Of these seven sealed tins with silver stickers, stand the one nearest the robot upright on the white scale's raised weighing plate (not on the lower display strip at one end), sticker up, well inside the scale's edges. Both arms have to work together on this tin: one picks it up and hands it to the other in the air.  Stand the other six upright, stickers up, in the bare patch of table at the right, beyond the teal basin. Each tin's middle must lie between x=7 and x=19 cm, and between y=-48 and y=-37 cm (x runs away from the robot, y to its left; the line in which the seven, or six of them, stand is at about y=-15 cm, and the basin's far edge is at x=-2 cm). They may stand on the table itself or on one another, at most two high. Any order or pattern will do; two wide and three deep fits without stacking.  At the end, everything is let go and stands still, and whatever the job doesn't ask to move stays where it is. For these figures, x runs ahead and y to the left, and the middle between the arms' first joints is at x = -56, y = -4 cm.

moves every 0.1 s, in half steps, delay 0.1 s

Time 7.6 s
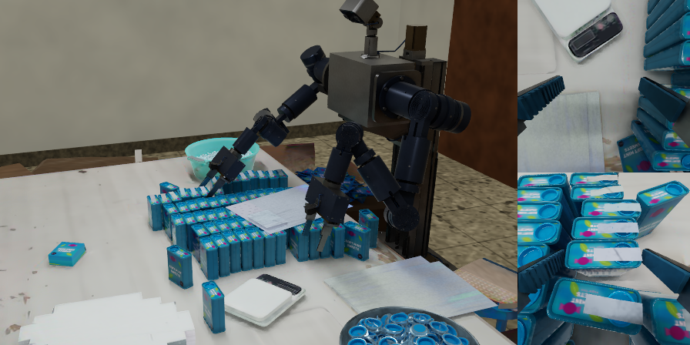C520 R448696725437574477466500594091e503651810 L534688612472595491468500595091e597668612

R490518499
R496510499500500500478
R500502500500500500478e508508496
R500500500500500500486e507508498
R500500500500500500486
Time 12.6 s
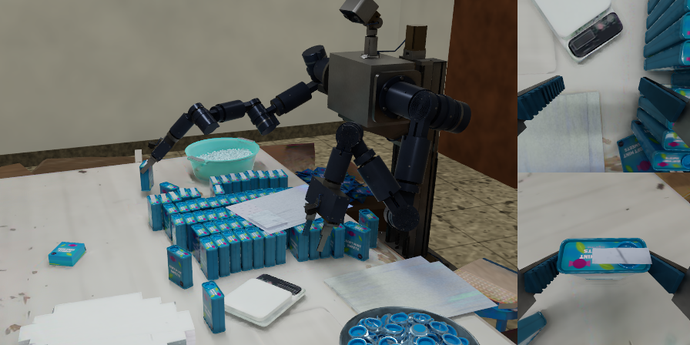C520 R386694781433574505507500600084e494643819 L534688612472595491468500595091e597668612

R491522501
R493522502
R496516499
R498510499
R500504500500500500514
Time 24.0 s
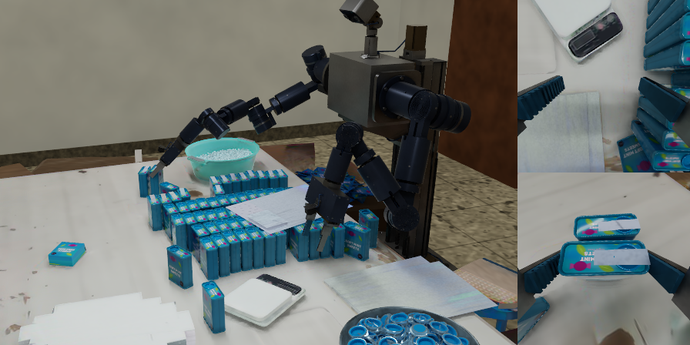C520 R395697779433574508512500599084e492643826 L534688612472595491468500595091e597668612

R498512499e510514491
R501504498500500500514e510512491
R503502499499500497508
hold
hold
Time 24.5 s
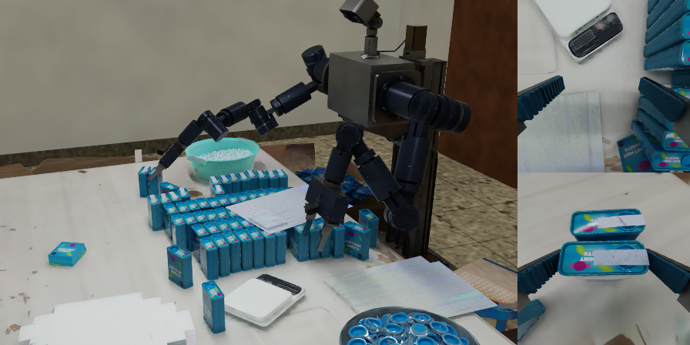C520 R395698779434575507511500599092e493644825 L534688612472595491468500595091e597668612

hold
hold
R500476500
R500450500
R515434476
R531426454
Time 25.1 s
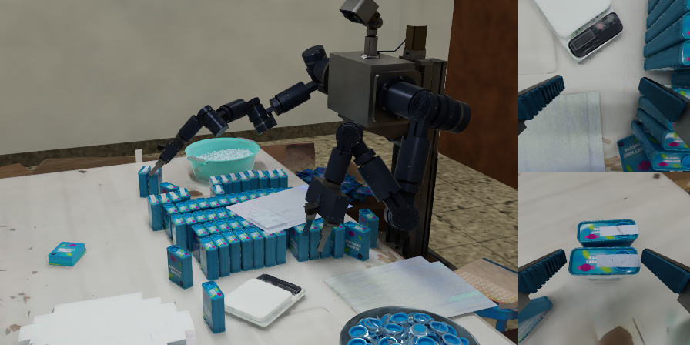C520 R397690778434575508512500599092e492641824 L534688612472595491468500595091e597668612

R537426445
R537426445e504484453
R523454466e507496469
R506490489
hold
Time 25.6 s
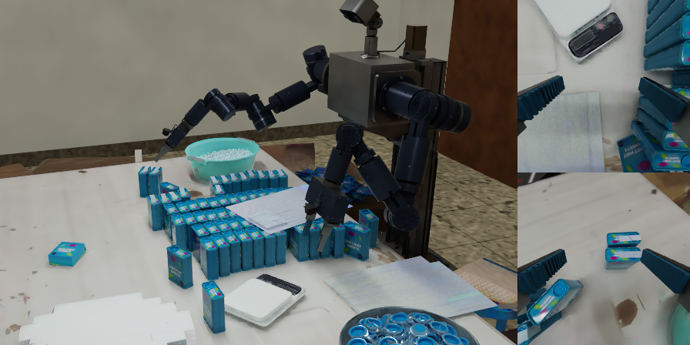C520 R403675767434575507511500599092e492637816 L534688612472595491468500595091e597668612

hold
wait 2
R514504473501494503500e503504497
R555518401501478504500e511508481
R609540333499460504500e521512465
R650560312500452500500e526514458
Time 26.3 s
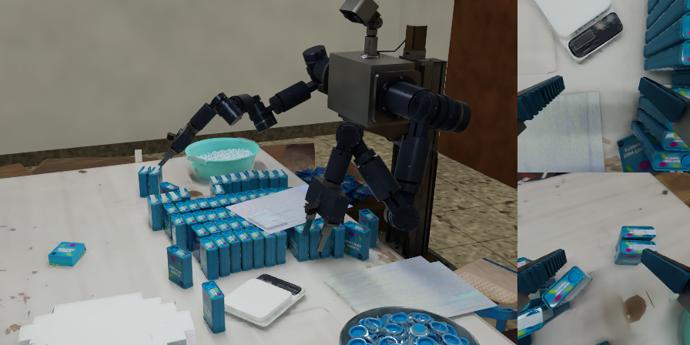C520 R415680748432573497495500600092e494638813 L534688612472595491468500595091e597668612

R657568342501456496500e525512460
R614550403501470496500e518510474
R547520464501488498500e508504490
R508504494
hold
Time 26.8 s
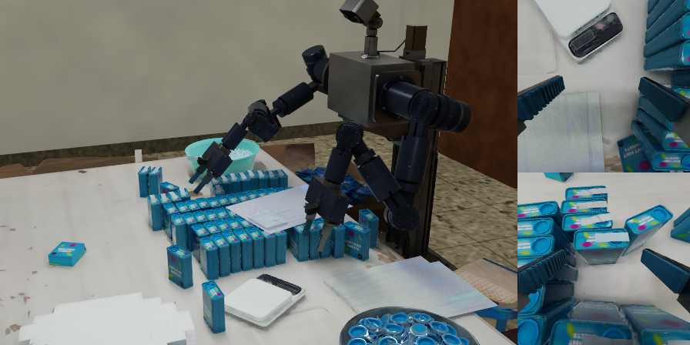C520 R439690725436575482473500596092e498641807 L534688612472595491468500595091e597668612

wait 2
R498502499
R498502499
R498504499
R497504497e516520491
R497504497e520524490
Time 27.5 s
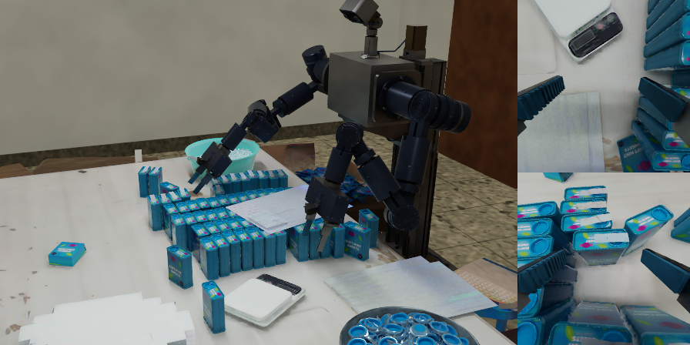C520 R438690724436574482473500596092e499641806 L534688612472595491468500595091e597668612

R499506497
R498506499
R498504499
R496504499
R496504499e516514491
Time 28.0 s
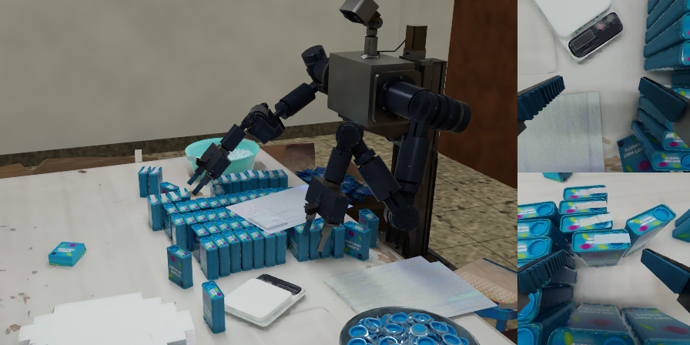C520 R438691724436575482474501596092e501644805 L534688612472595491468500595091e597668612

R496504499e519516490
R499506497
R499506497
R499504497
R496504499500502500500
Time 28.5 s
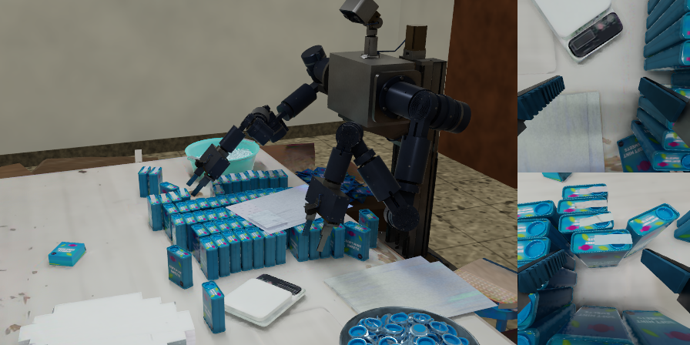C520 R437692724436575482473501596092e503646804 L534688612472595491468500595091e597668612

R496504499e512508490
R497504497e513510492
R499506497
R498504499
R496504499
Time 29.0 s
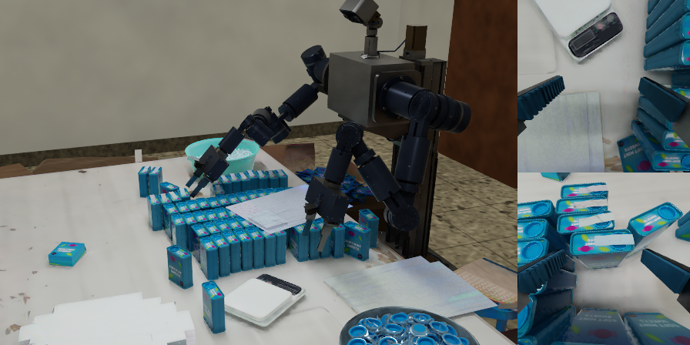C520 R436693723436575483474501597092e505647803 L534688612472595491468500595091e597668612

R497504497
R497504497
R496504499e512508491
R498504499e513510492
R499506497
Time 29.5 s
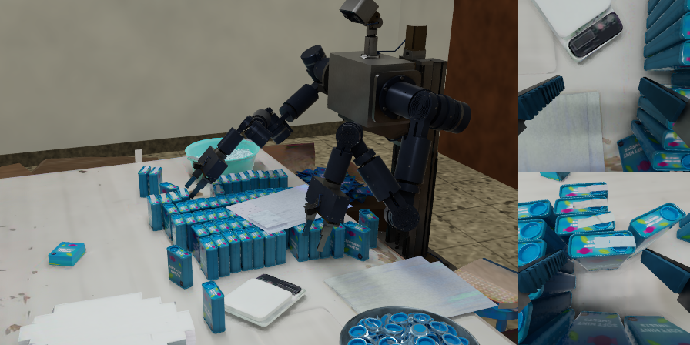C520 R435694723436575483474501597091e506648802 L534688612472595491468500595091e597668612

R497504497
R498504499
R498504499
R496504499500502500500
R497504497
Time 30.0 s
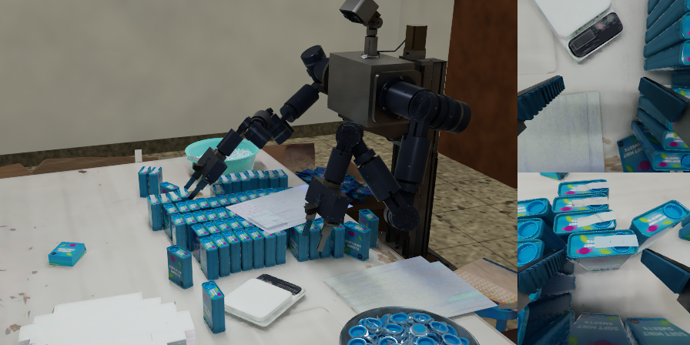C520 R435696723436575483475500597091e506648801 L534688612472595491468500595091e597668612

R497504497
R498504499
hold
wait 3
R492508497
R485518495500498500500
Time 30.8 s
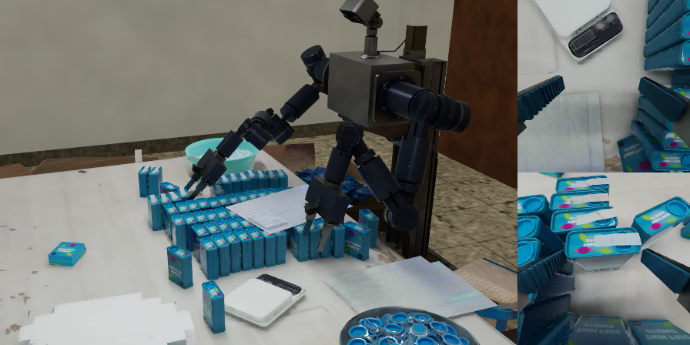C520 R434697723436575483475500597091e507648801 L534688612472595491468500595091e597668612

R491512497500496500478
R498502499502498501478
R501500498500500500485
R500500500500500500485
R500500500500500500485
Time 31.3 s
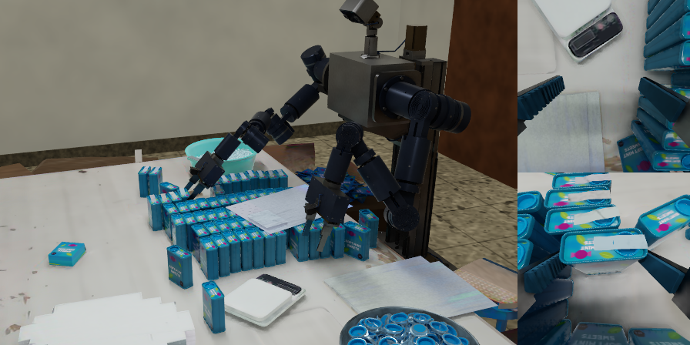C520 R433698722436575482474500597085e506648801 L534688612472595491468500595092e597668612

R515468516
R532434530
R537422534
R533424537
R535424538
R535424538e498504506
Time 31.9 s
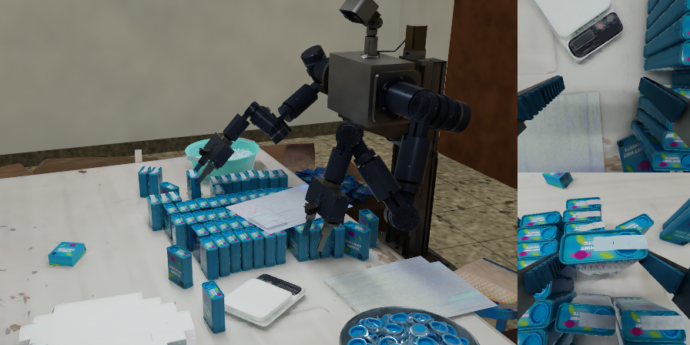C520 R443679730436575482473501596085e504649806 L534688612472595491468500595092e597668612

R518458521e505506498
R505492504
hold
hold
hold
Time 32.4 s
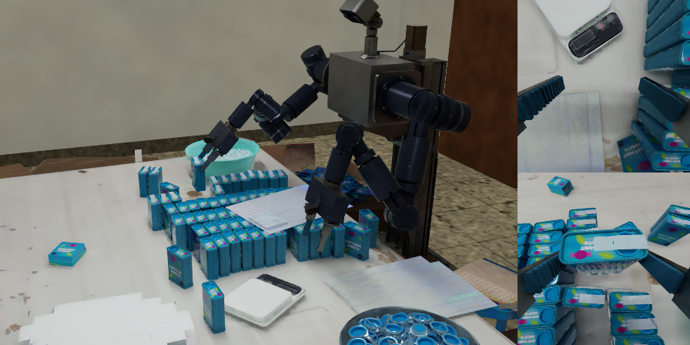C520 R444673733436575482474500596085e502648810 L534688612472595491468500595092e597668612

hold
R481512519502506501490e491496514
R433540567502522501490e467490550
R386570633502540501490e447480589
R369582680502548501490e445472612
R386572688500548500490e456470605
R426544635498534499490e475478570
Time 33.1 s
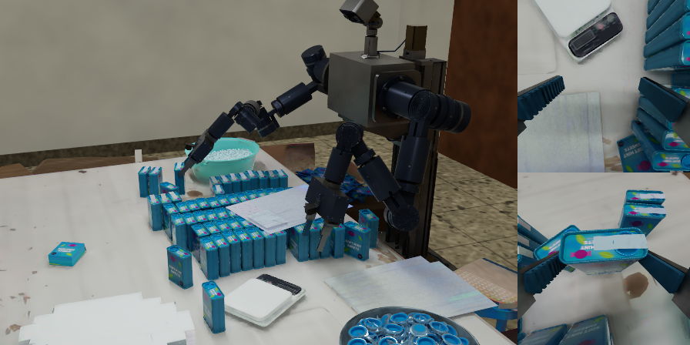C520 R419690769434575506509500600085e494645825 L534688612472595491468500595092e597668612

R468514559500514500490e490490528
R494500511
hold
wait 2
R497508503
R492514504
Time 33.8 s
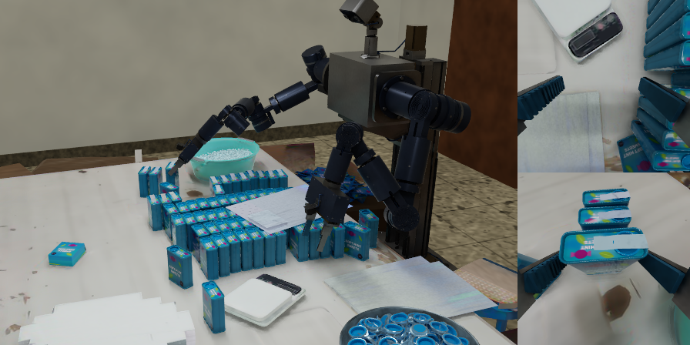C520 R414692776434575509515500599085e491643832 L534688612472595491468500595092e597668612

R492516504
R492516504e513520494
R490516503e513522494
R492516504
R495514502
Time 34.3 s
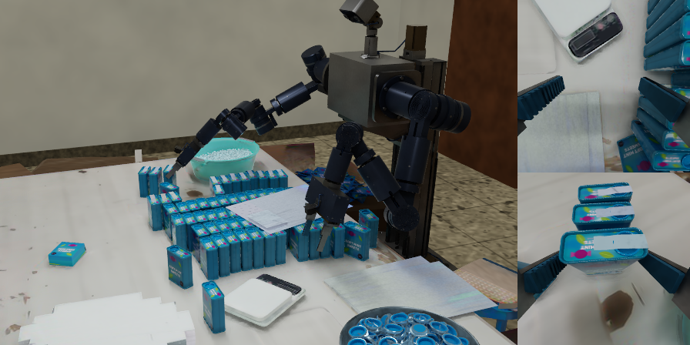C520 R412696777434575510515501599085e493645831 L534688612472595491468500595092e597668612

R500512500
R500506500500500500514
R500500500500500500507
Re506508496
Re506508496
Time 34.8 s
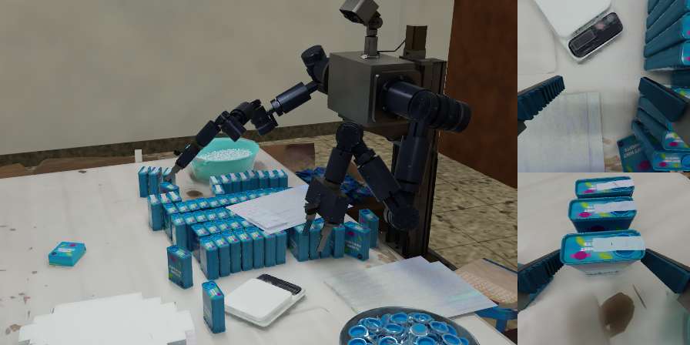C520 R412698777434575509515501599092e493646831 L534688612472595491468500595092e597668612

hold
hold
R500476500
R500450500
R515434476
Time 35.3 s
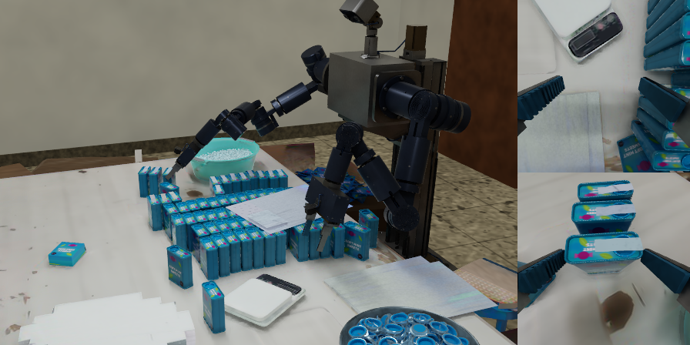C520 R412693777434575510515500599091e493645829 L534688612472595491468500595092e597668612

R531426454
R537426445e503486444
R537424445e508486437
R524458464
R505490491
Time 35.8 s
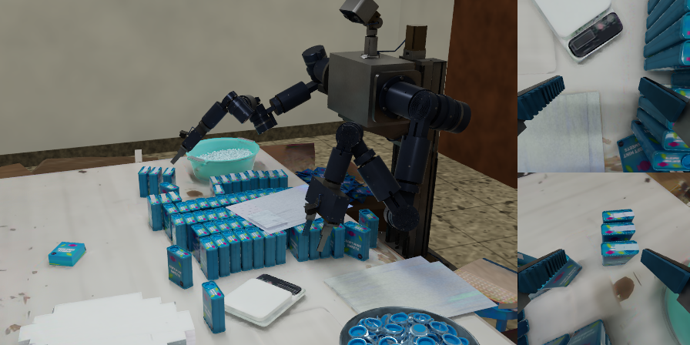C520 R420675764434574509515501599091e492641820 L534688612472595491468500595092e597668612

hold
hold
hold
R501506485500496500500e502500494
R502518448500484500500e505498480
R505532402502470501500e510498465
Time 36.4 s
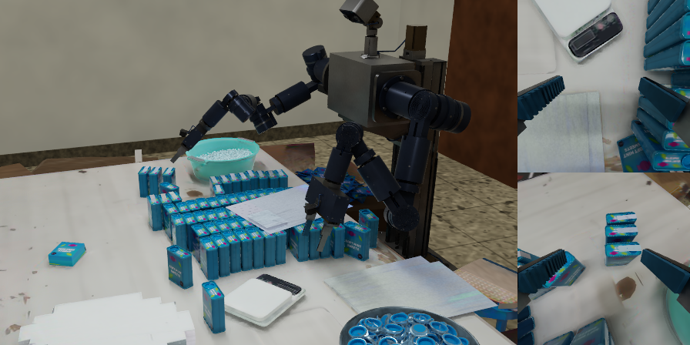C520 R420677760433574506510501600091e493640817 L534688612472595491468500595092e597668612

R511540368501460503500e514496454
R520542350499456504500e518494449
R527538354499456504500e520494450
R528532370498460506500e521494454
R526522399498470506500e517496464
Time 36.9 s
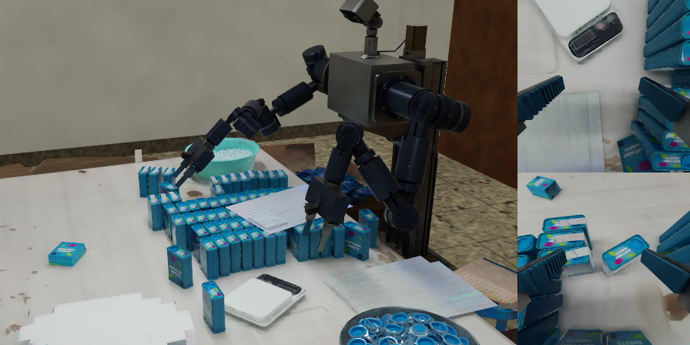C520 R425688724433572480471500596091e497639806 L534688612472595491468500595092e597668612

R518512438499482504500e513498477
R506504477499494502500e505500491
R501500496
hold
hold
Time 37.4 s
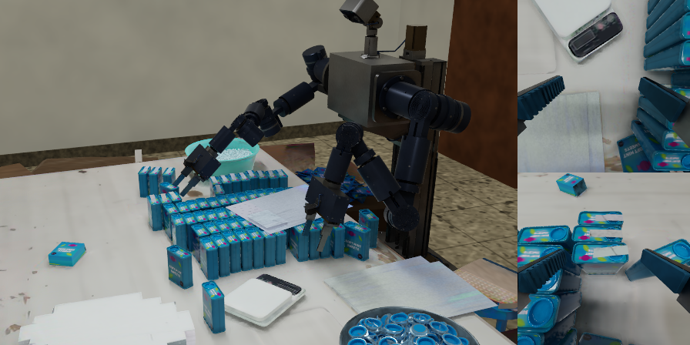C520 R427689716434571474464500593091e499638802 L534688612472595491468500595092e597668612

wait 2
R501502498
R499502497
R496504499
R499504497
R499504497e516516491
R499504497e519518488
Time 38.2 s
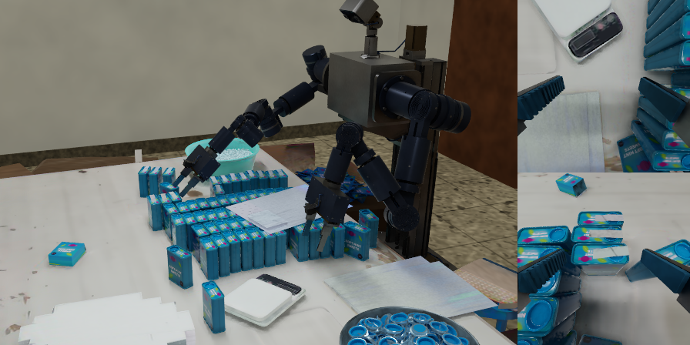C520 R426689715434570474464500593091e500639801 L534688612472595491468500595092e597668612

R501506496
R499504496
R499504497
hold
R499502497
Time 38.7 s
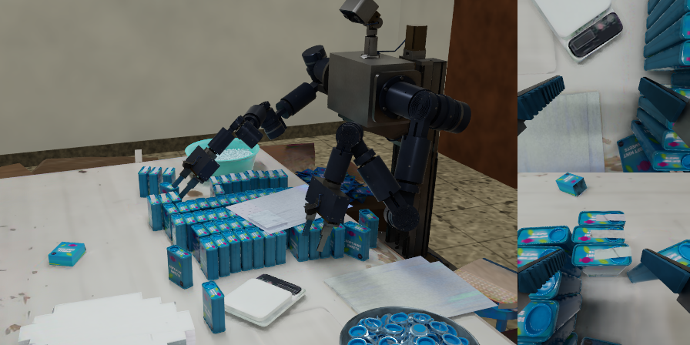C520 R426690715434571474464500593091e502641800 L534688612472595491468500595092e597668612

R499504497e512510490
R498504499e514512490
R498506499
R499504497
R499504497
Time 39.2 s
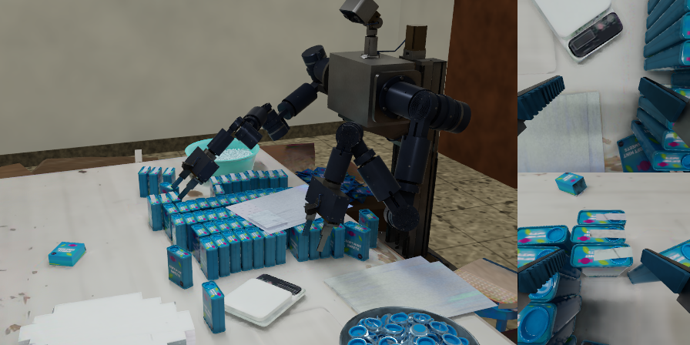C520 R425692715434571474464500593091e504642798 L534688612472595491468500595092e597668612

R499504497
R498504499
R496504499
R496504499
R499504497
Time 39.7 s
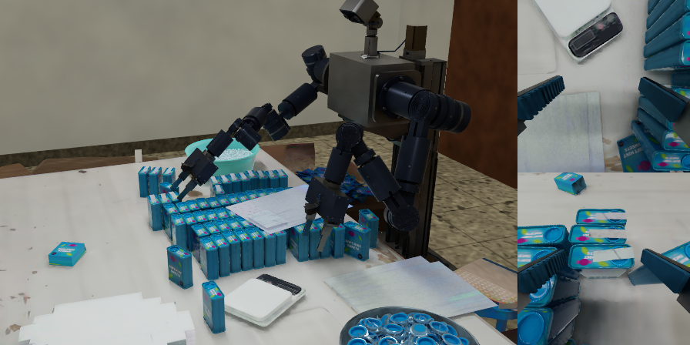C520 R425693714434570474464500593091e505642798 L534688612472595491468500595092e597668612

R499504497e510506491
R498504499e512506491
R501506498
R499504497
hold
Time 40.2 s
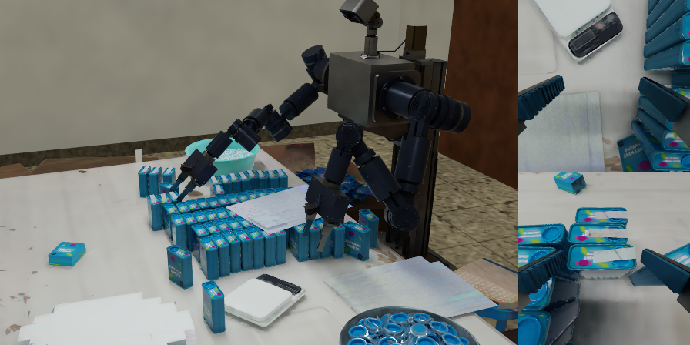C520 R424694714434571474464500593091e506643796 L534688612472595491468500595092e597668612

hold
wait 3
R494508498
R491516495
R490518492
R490518492
